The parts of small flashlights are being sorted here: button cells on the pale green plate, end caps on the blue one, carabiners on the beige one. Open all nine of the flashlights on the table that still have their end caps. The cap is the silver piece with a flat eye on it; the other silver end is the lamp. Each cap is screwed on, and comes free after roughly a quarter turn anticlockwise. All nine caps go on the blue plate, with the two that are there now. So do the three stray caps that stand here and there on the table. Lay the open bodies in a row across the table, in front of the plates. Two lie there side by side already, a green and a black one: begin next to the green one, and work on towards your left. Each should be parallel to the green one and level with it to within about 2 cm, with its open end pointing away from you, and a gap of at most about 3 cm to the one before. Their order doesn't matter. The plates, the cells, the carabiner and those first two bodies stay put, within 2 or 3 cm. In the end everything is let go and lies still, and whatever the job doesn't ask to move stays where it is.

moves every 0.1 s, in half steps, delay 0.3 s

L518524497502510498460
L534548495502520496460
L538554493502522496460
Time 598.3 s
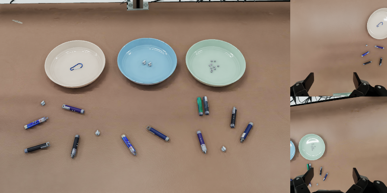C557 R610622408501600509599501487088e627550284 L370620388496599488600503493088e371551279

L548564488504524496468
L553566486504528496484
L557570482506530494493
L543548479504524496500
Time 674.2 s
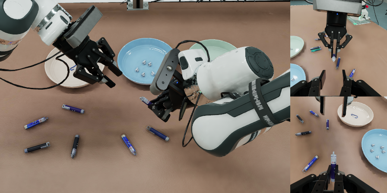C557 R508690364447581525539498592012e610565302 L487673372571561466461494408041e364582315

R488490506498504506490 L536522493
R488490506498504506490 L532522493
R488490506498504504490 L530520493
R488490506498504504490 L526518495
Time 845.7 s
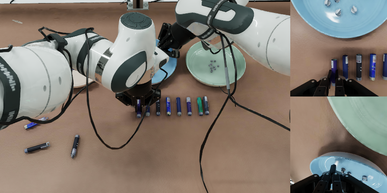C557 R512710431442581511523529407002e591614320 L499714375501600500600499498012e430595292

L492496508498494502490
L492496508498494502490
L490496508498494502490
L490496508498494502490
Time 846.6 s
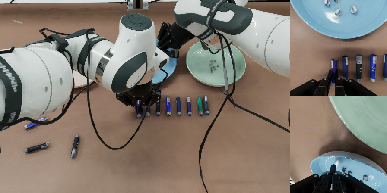C557 R512709431442581511523529407002e590615320 L499714375501600500600499498012e430596292

L490496506498494502490
L492496504498494502490
L492496502
L494496502
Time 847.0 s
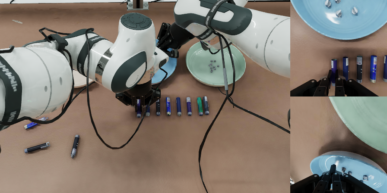C557 R512709431442581511522529407002e590615320 L499714376501600500600499499012e430596292

L494496502
L494496502
L494496502
L494496502
L494496500
L494496500
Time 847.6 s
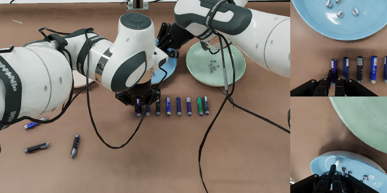C557 R512709431442581511522529407002e590615320 L499714376501600500600499500012e430596292

L496498500
hold
hold
hold
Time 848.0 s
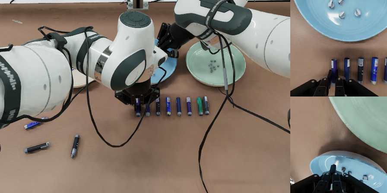C557 R512709431442581511523529407002e590615320 L498713376501600500600499501012e430596293

R502500500500500500523 L498498498500500502514
R502500500500500500523 L498498498500500500512
R502500500500500500522 L500498498500500500512
R500500500500500500510
hold
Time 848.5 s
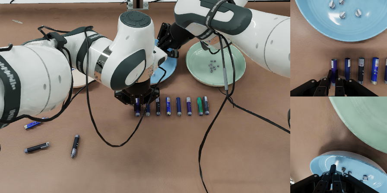C557 R512709431442581511523529407014e590615320 L498713376500600500600500502019e430596293

hold
hold
hold
hold
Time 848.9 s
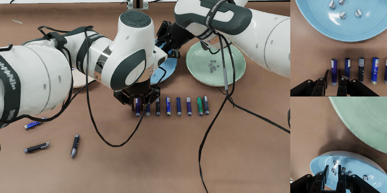C557 R512709431442581511523529407025e590614320 L498713376500600500600500502024e430596293

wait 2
R500468500502498500500 L498464500
R500436500502494498500 L496428498
R502408496504490498500 L490416494500510500500
R506390490504484498500 L482414487498520500500
R511388484504482496500 L475428483498528500500
R521398469504478492500 L463450475498534500500
R530408453504478492500 L453466466496538500500
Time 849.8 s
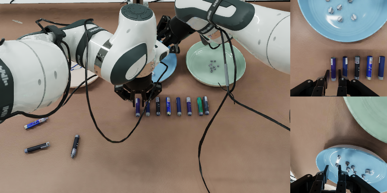C557 R510702432441580511524530408025e591612319 L499706377500600501600500500024e429593292

R536420443502478490500 L451476460496538500500
R545432424500478490500 L451480458496540498500
R549440408498476492500 L453482460498542498500
R552450398498476492500 L455484462498542498500
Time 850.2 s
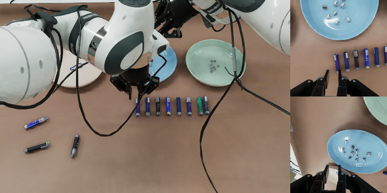C557 R510685431439579508531533411025e593602318 L495698376499600500598501482024e426586290

R552458384498476492500 L457486462500542496500
R550464376496476492500 L459488465500542496500
R548468372496476494500 L461490465500540496500
R551472368494476494500 L461492467498540496500
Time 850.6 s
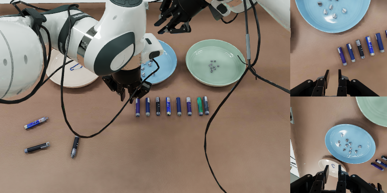C557 R514677425439579503538533413025e595592315 L490696373499600500594501466024e423581289

R553474366494476494500 L461492467498540496500
R553476366494476494500 L463492469500540496500
R553476366492476496500 L463492471500540496500
R553476366490476496500 L463492471500542496500
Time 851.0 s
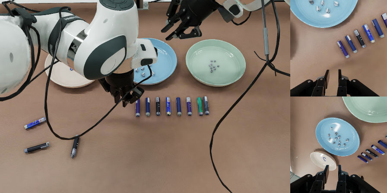C557 R520671411439579494546530416025e598579308 L486696370499600499585501447024e420576287

R553478368490476496500 L465492471500542496500
R555478370490474498500 L465492471500542496500
R557478370490474498500 L465492471500542496500
R556478372488476498500 L467492471500540498500
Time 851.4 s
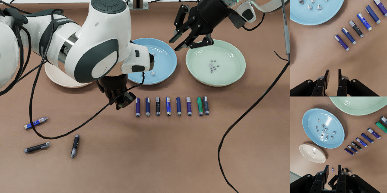C557 R524668399439578486552526419025e602571303 L482696368499600500574501433024e417573287

R546486400492482498500 L465494471500546498500
R535492427498486496500 L463494469500550496500
R526498447502488496500 L461494469500556496500
R520502457502490494500 L457494468500558496500
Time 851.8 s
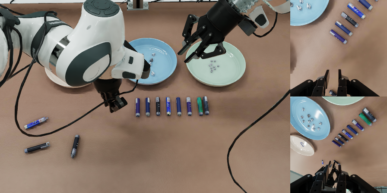C557 R529665385439576475559521422025e605565299 L479695366499600500559500420024e414570286

R519504463502490494500 L457492466500558496500
R519502465502490494500 L459492467500558496500
R519502465502492494500 L461492467500558496500
R519502465502492496500 L461494467500558496500
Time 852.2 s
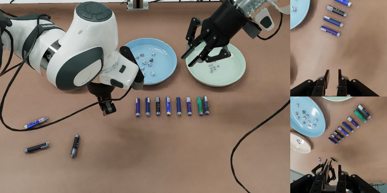C557 R530664382439575473560521423025e607563297 L474695363499600500533500405024e411567285

R519502465502492496500 L461494469500558496500
R519502465502492496500 L461496469500558496500
R517500467502492496500 L463496471500558498500
R517500467502492496500 L463496471500558498500
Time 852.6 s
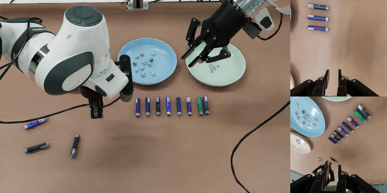C557 R531664382440575473560521423025e607563297 L470695361499600499504499400024e407564284

R515500469502492496500 L465494471500560496500
R515502473502494496500 L465494471500560496500
R515502475502494496500 L463496471500558496500
R515504475502494496500 L463496471502558496500
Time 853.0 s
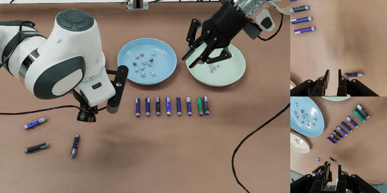C557 R531664381440575473561521423025e607562297 L467696359499600499479499402024e405562284

R515504477502494496500 L465496471502558496500
R515504477502494496500 L465496471502558498500
R515504477502496496500 L465496471500558498500
R515504477502496496500 L467496473500558498500
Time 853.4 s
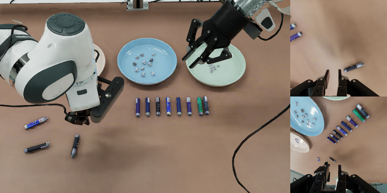C557 R531664381440575473561521424025e607562297 L464696357499600499452499412024e402561283

R515504477502496496500 L467498475500558496500
R515504477502496496500 L467500475502558496500
R515504477502496496500 L467502475502558496500
R511502480 L467502475502558498500
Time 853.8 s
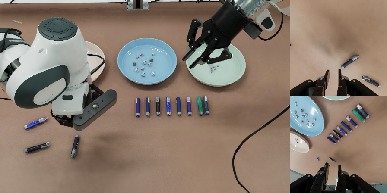C557 R531664381440575473561521424025e608562296 L461697354499600499426498432024e399559283

R508500488 L469504475502558498500
R504500496 L471506477502558498500
L475510479502558498500
R500504504 L479512481500558498500
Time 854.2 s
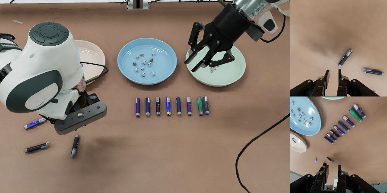C557 R532664378441576471563520425025e608561295 L458698353499600499412499453024e397558283

R500506504 L483508483500542498500
R500504504 L486510488502540498500
L488514490502544498500
L490514490502536498500
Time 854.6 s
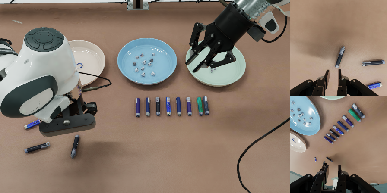C557 R533664377442576472563521425025e609560294 L456700351499600499402499480024e396558283

L490518490500536498500
L490520492500538498500
L492518492500530496500
L492516494500520496500
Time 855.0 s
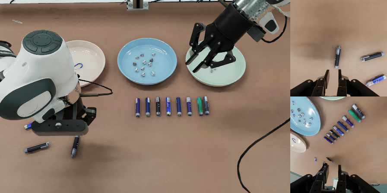C557 R533664377442576472563521425025e609560294 L456700351499600500400499498024e395558284

L492514494500510498500
L494512494500506498500
L494510492
L494510492
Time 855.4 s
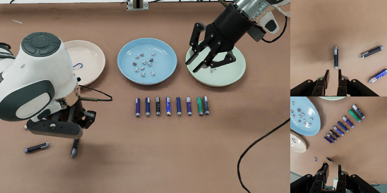C557 R533664377442576472563521425025e609560295 L455701351499600500401499511024e394558284

L494510494
L494510494
L493526482500502498515
L491540474500500498515
L491546470500500498515
L493548472
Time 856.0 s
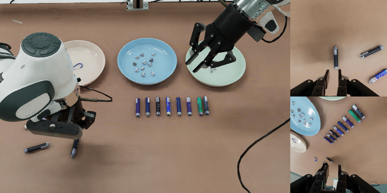C557 R533664377442576472563521425025e609560295 L455702351499600500401499511024e394558285

L495544478
L497538482500496498500
L496528486
L496526490
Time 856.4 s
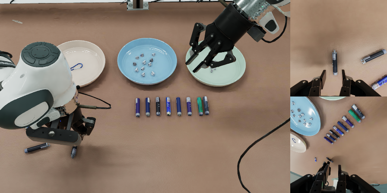C557 R533664377442576472563521425025e609560295 L454706348499600499401499512039e395559286

L494524492
L494524492
L494526494
L494526494
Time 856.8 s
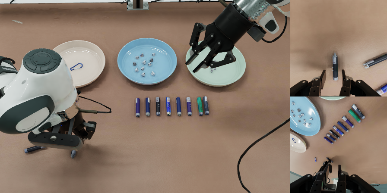C557 R533664377442576472563521425025e609560295 L455710347500600499401500511039e396561288

L494522494
L494516496
L494512496
L494510498
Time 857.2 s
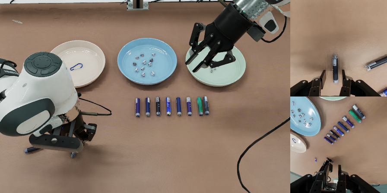C557 R533664378442576472563521425025e609560295 L455712346500600499401500511039e397562289

L494508498
L494508498
L494508498
L494508498
L494508498
L494508496
L496508494
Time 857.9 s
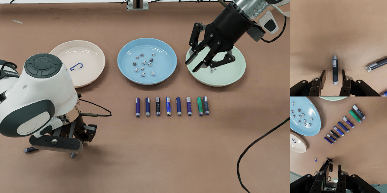C557 R533664378442577472563521425025e609560295 L455713346500600499401500511039e397562290

L496504494
L498502496
hold
hold
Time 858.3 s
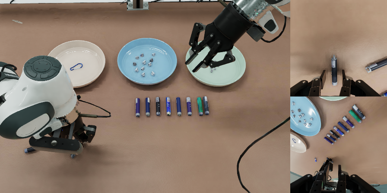C557 R533664378442577472563521425025e609560295 L454714346500600499401500510039e398563290

L498498500500500500460
L498498500500500500460
L498498500500500500461
L498498500500500500477
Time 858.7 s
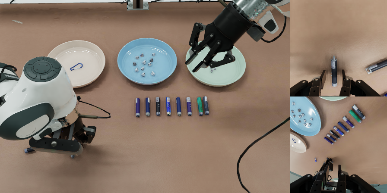C557 R533664378442577472563521425025e609560295 L454714346500600499401500510038e398563290

L498498498500500500487
L500498498500500500487
L500498498500500500487
hold
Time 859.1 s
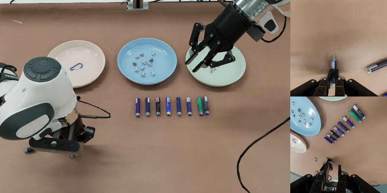C557 R533664378442577472563521425025e609560295 L454714346500600499401500510012e398563289

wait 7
R500500498500500500511 L498468500
R500500498500500500511 L498438500
R500500498500500500510 L498428500
L496424496500490496490
L494430494502478490490
L494440490503464482490
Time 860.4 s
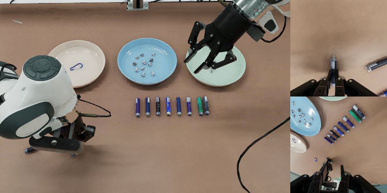C557 R533664378442577472563521425036e609560295 L455711347500600501401500511012e397561288

L496446490503456478490
L500450492501452476490
L504450496501450474490
L512450500501448474490
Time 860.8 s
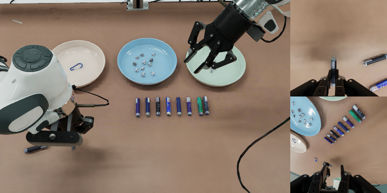C557 R533664378442577472563521425036e609560295 L455703348505600504400505500012e394557283

L516452505499448474490
L522456507497448474490
L526460511497450474490
L530466513495450474490
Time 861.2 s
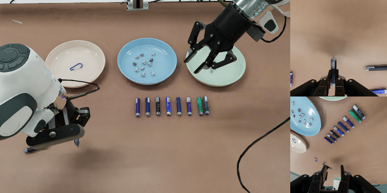C557 R533664378442577472563521425036e609560295 L457697348516598508405517475012e391554278

L533472515495450476490
L535476515493450476490
L537480517491450474490
L541484517489450474490
